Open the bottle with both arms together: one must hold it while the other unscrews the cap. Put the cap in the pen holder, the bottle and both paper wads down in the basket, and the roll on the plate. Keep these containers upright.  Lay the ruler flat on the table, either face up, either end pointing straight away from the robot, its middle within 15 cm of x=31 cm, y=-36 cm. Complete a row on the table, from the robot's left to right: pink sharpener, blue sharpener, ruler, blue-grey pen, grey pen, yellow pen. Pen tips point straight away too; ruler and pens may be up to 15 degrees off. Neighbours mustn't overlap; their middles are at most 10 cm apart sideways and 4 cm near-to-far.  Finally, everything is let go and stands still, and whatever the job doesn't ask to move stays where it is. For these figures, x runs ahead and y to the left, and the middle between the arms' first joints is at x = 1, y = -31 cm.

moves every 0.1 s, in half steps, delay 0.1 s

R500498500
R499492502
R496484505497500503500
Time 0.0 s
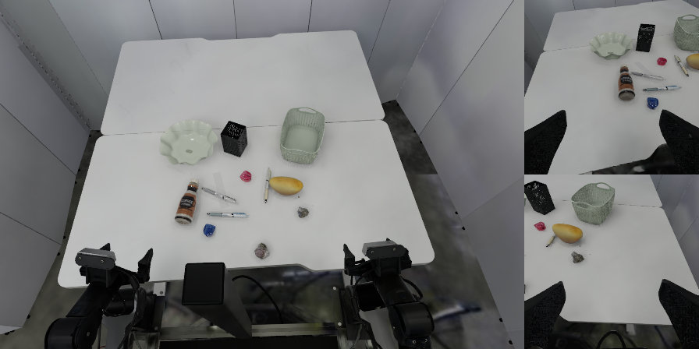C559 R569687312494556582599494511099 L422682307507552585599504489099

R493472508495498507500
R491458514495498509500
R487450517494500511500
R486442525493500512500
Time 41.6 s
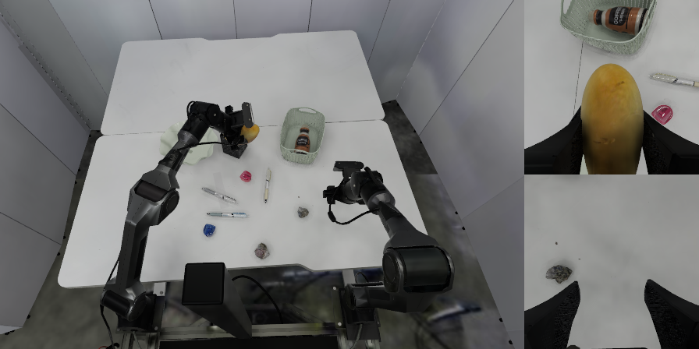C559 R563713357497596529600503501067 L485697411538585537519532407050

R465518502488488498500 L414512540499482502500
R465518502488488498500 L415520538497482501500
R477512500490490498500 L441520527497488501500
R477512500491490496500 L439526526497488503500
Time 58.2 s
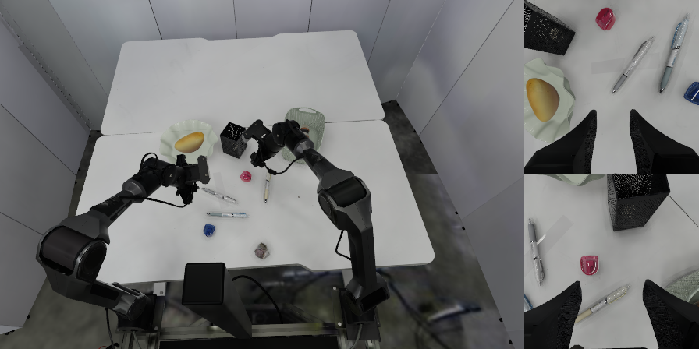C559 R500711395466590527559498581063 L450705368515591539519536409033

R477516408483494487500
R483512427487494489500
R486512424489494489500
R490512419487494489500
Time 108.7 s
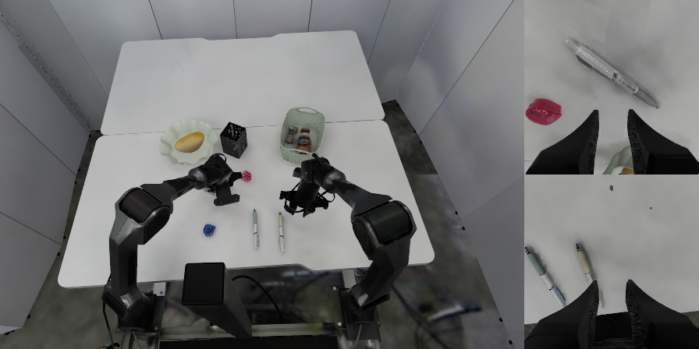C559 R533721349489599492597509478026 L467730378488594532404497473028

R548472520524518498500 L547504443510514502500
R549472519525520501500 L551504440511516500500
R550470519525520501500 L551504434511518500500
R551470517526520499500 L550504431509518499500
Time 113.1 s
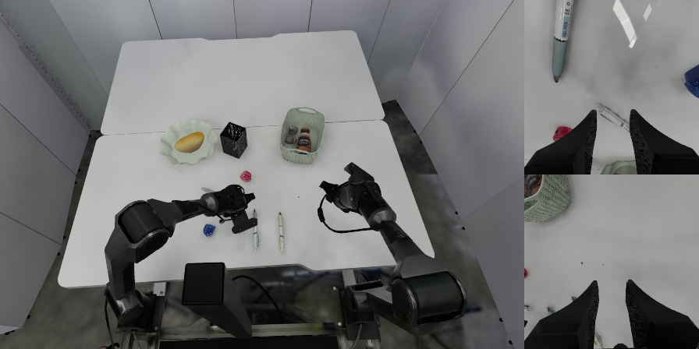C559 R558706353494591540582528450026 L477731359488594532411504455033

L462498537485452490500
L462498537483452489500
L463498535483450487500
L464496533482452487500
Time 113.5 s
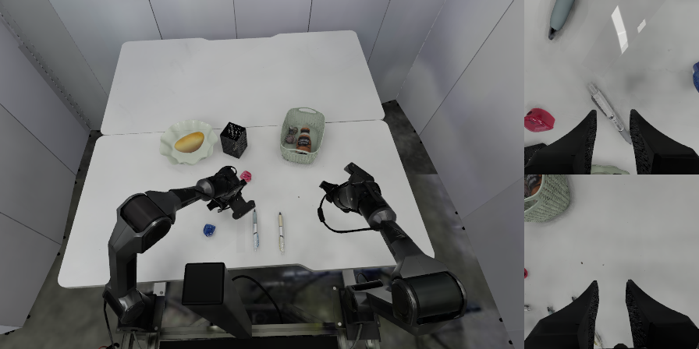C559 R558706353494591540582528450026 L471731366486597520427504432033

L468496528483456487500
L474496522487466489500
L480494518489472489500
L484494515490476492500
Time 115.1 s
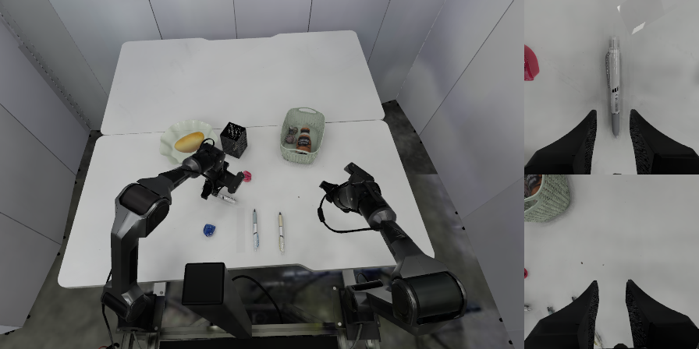C559 R558706353494591540582528450026 L464731374494600505455501410033

hold
hold
hold
hold
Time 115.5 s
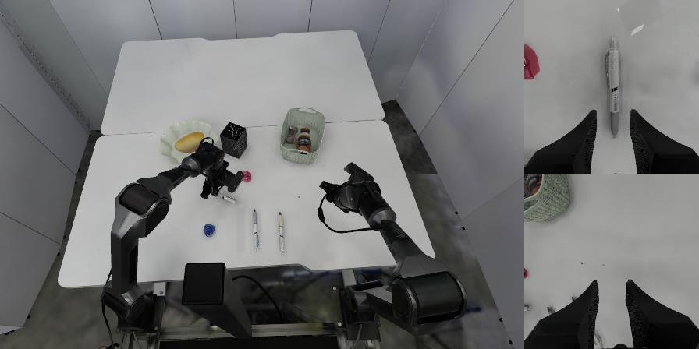C559 R558706353494591540582528450026 L464731374494600503457500410033

hold
L500512500
L501522498500498500500
L501540498
L501554498
L503548499
L502536501
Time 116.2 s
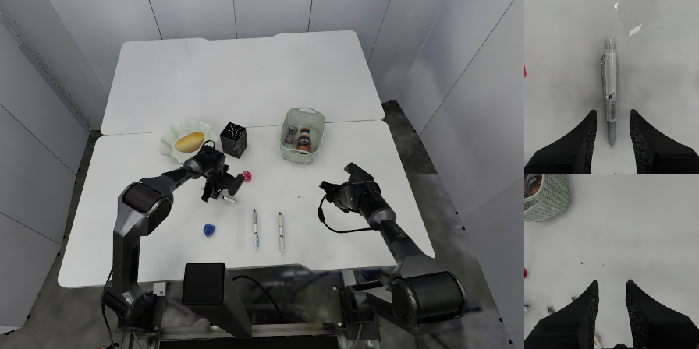C559 R558706353494591540582528450026 L463737373493600502457498410033

L501520503
L501512503
L501508503
L499508502
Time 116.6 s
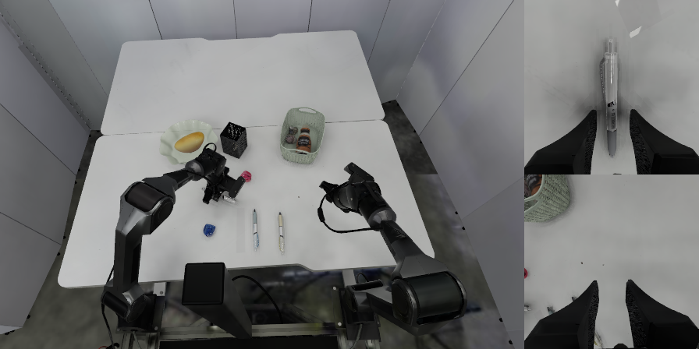C559 R558706353494591540582528450026 L464738373494600502457499410033

L500508500501498498467
L500506500501500498467
L500506500501500498482
L500504500500500500491
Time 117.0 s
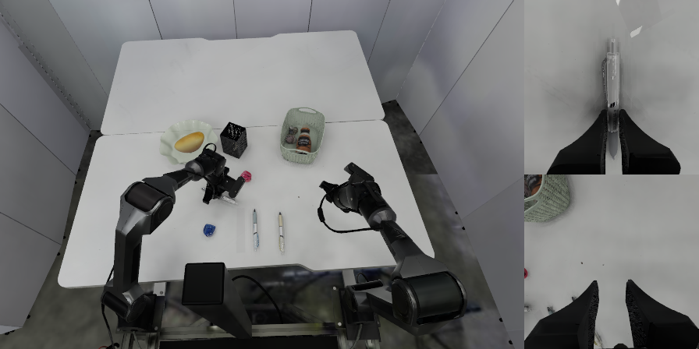C559 R558706353494591540582528450027 L463739373494600502457499410010

L500504500500500500491
L500504500500500500491
L500486500
L500466500
L500450500
L500434500
L502440501
L502456501
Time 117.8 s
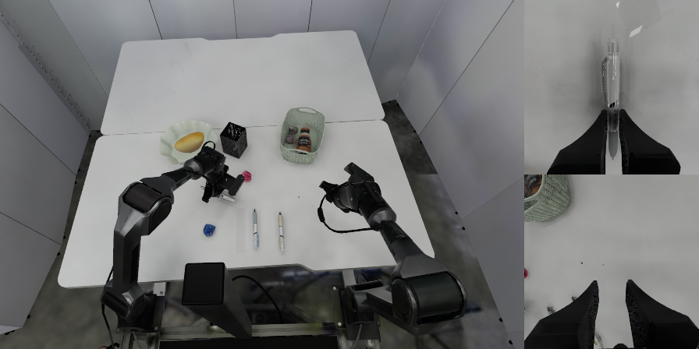C559 R558706353494591540582528450027 L463734373494600502458500409010

L502472501
L500476500
L502476501
L502480501
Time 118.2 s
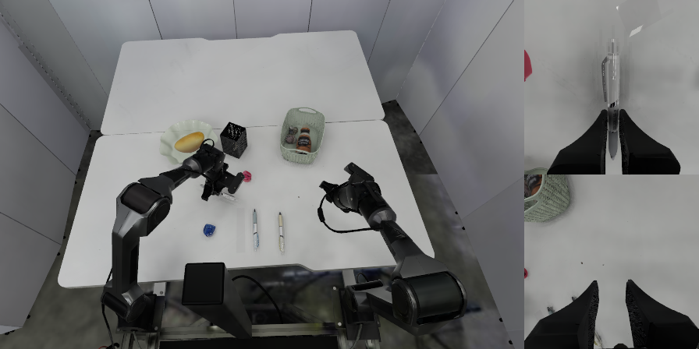C559 R558706353494591540582528450027 L463732373494600502458499409010

L500488500
L500494500
hold
hold
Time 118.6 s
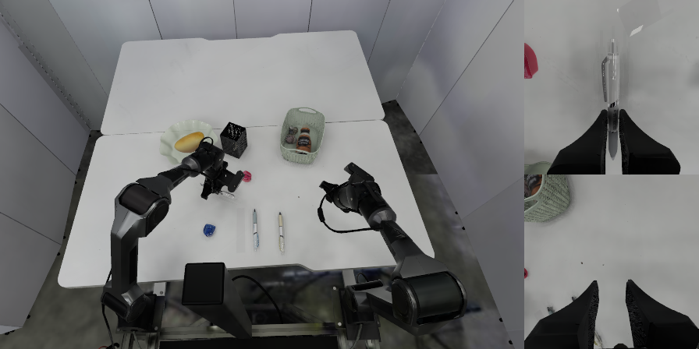C559 R558706353494591540582528450027 L463730374494600502458500409010

hold
hold
L508500497501504498491
L515502493501510498491
L534502485500522500491
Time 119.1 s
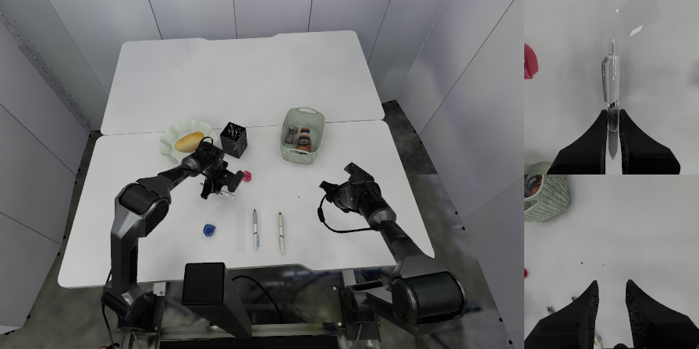C559 R558706353494591540582528450027 L464730374494600502457500410010

L552504477500532500491
L568506468502540501491
L574508464502544501491
L574510462500546500491
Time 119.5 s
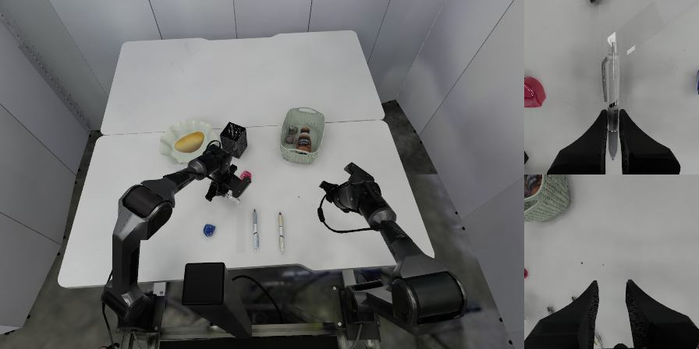C559 R558706353494591540582528450027 L471730370495600503443500418010

L574510464502548501491
L573512461502548501491
L572516457499548502491
L569518454499548502491
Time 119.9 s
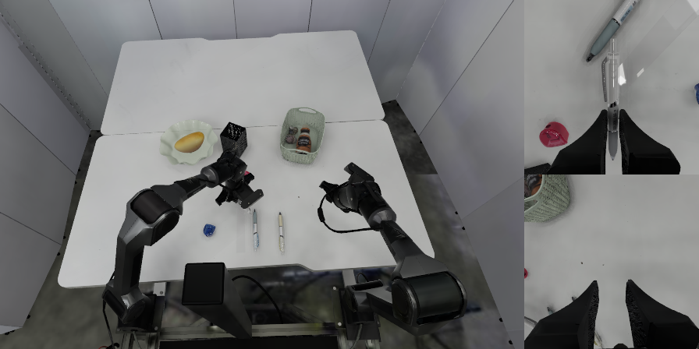C559 R558706353494591540582528450027 L483729364497600505424501435010

L568518451501548503491
L565518448501548503491
L567516446502548501491
L565516448502550501491
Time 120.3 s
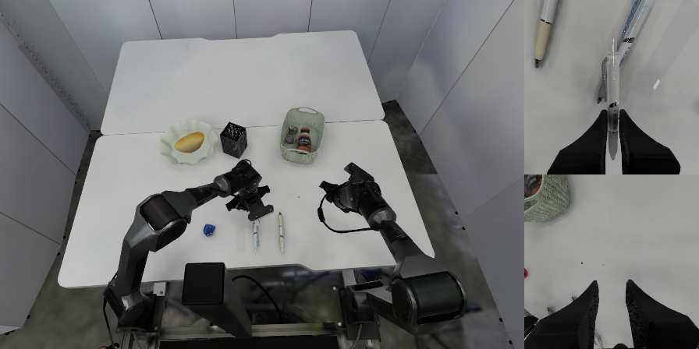C559 R558706353494591540582528450027 L494730354498600505408500460010

L561516446502548501491
L542516463502534501491
L539518466502530501491
L536520469502526501491
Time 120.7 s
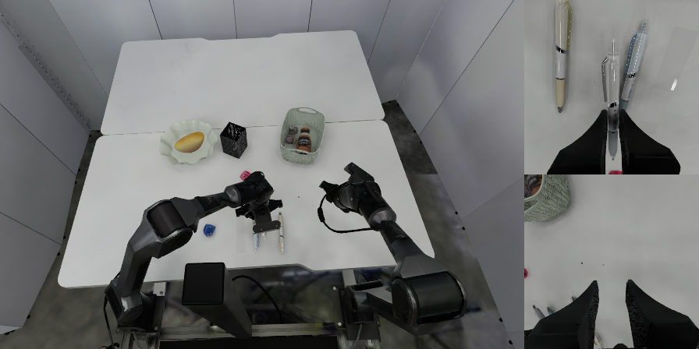C559 R558706353494591540582528450027 L501730347499600505402500480010

L536522469502526501491
L532528473502522501491
L524532481502518501491
L519534488502514501491
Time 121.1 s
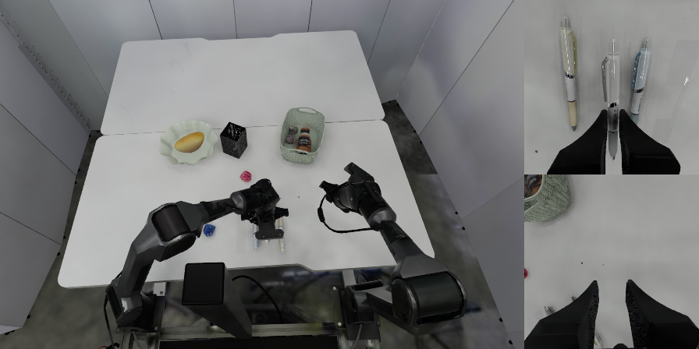C559 R558706353494591540582528450027 L506732343499600505400500492010

L517532489502510501491
L512528492502508501491
L509528493502506501491
L506530496
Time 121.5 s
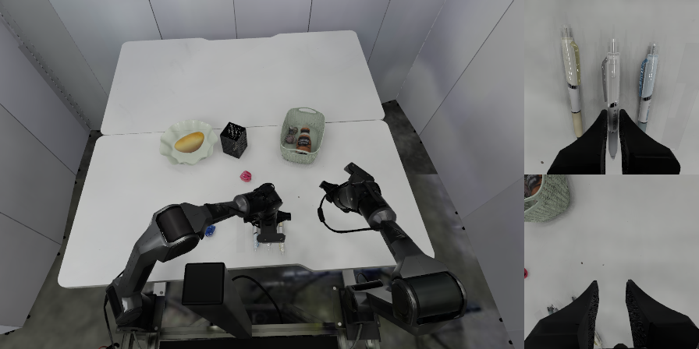C559 R558706353494591540582528450027 L507734342500600506400500494010

L504534495
L502532494501504503518
L502526494501504503518
L500522496501504503513
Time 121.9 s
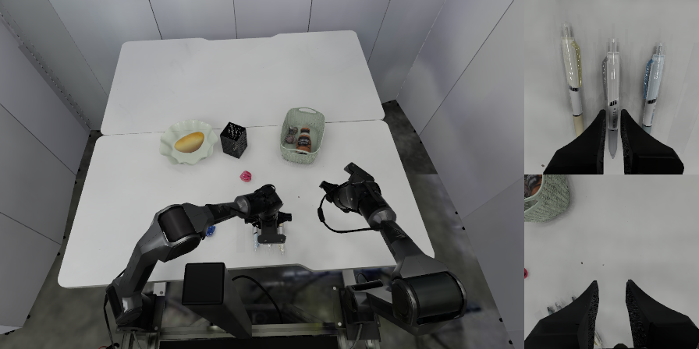C559 R558706353494591540582528450027 L508735342501600506400501495019

L500520496
L500520496
L500520496
L500518496
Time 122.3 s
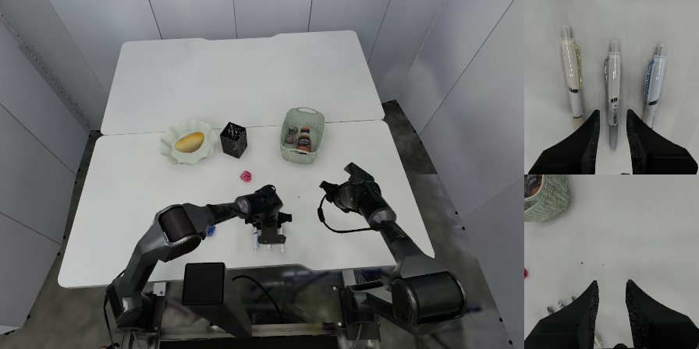C559 R558706353494591540582528450027 L508736342500600506400501495026

L499512497
L500504500
hold
hold
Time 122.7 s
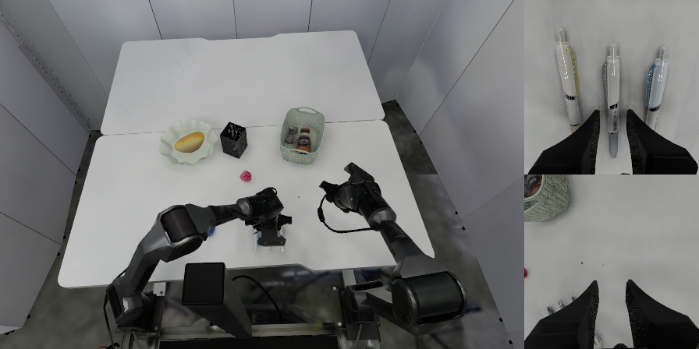C559 R558706353494591540582528450027 L508738341500600506400500496026

hold
L500488500
L498474499
L483456504500496500500
L469440509500494500500
L441442514500490500500
L418458520499484502500
L412474522499482502500
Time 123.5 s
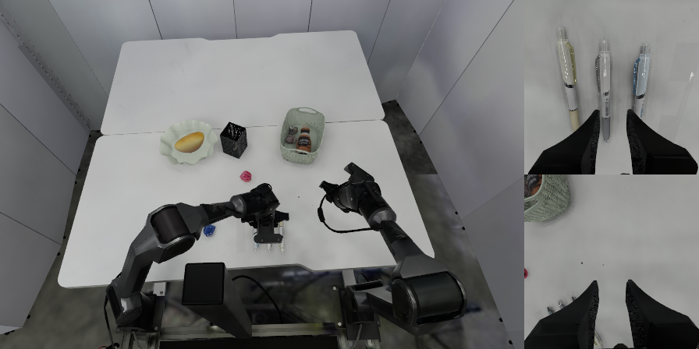C559 R558706353494591540582528450027 L503732342500600507400500494026

L413482520500482500532
L414484519503482499532
L413486516503482497518
L441486514503488497500
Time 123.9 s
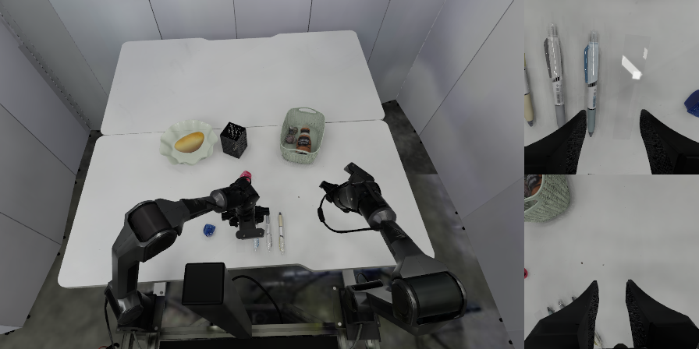C559 R558706353494591540582528450027 L488730343497600505401497485056

L441488510503488497500
L431490506503486499500
L418490501503484499500
L438490504503486499500
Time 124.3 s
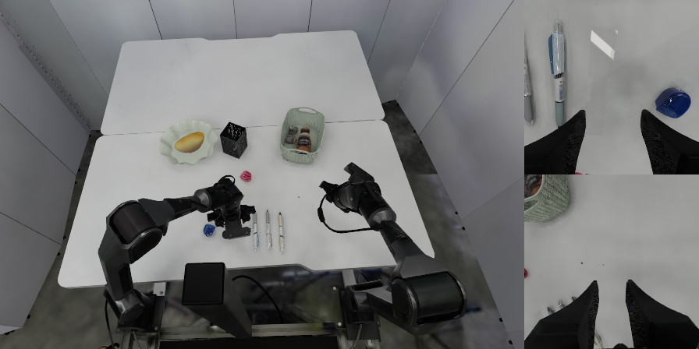C559 R558706353494591540582528450027 L475730343496600505403497478057

L448492502503488497500
L451492499503488497500
L450494496503488497500
L456494498503490499500
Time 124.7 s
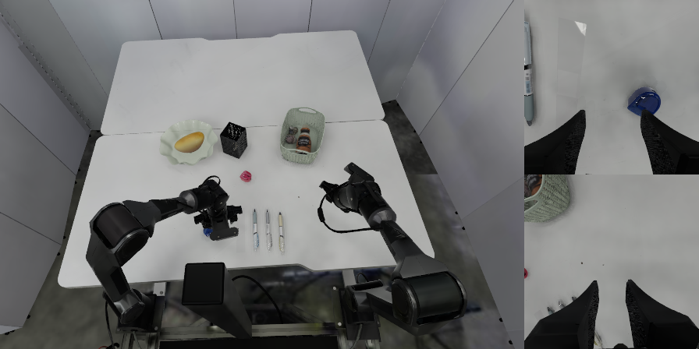C559 R558706353494591540582528450027 L467730342495600505404497473057

L464494499503492499500
L471492502503492499500
L478492502503492497500
L480492503501494496500
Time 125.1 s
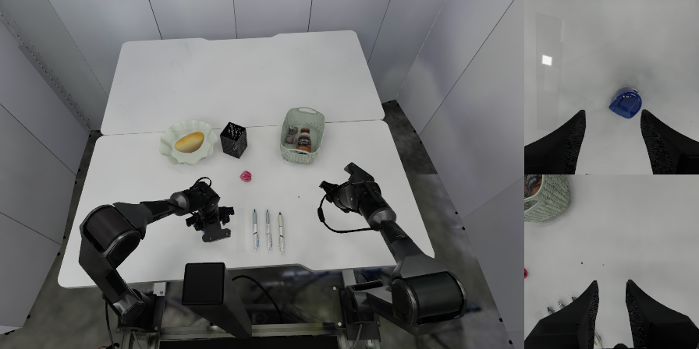C559 R558706353494591540582528450027 L463730341495600505405497470057

L480492501501494496500
L480492501501494498500
L481494499503494499500
L485494501503494497500
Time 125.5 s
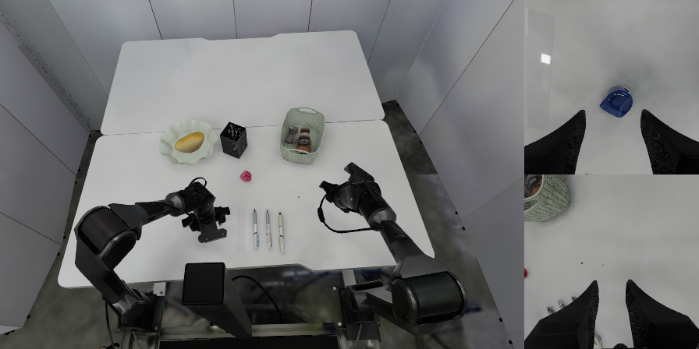C559 R558706353494591540582528450027 L460730341495600505405497468057

L490492503503496497500
L494492504
L496492505
L496492505
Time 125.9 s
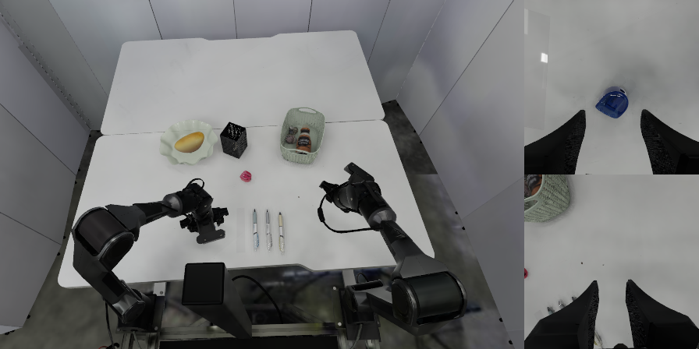C559 R558706353494591540582528450027 L459730340495600505405497468057

L496492505
L499494504
L499496502
hold
